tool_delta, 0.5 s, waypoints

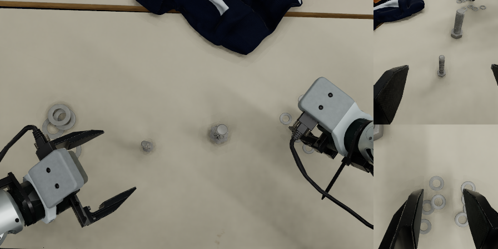R 175 641 94, -46 82 35, 62 0 79, 37. L -103 577 24, 75 50 43, 50 -2 -86, 82. Camera 683, 0 99 13, 100 0 0

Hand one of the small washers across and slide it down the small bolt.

R500496519508500490488 L500500500500500500500
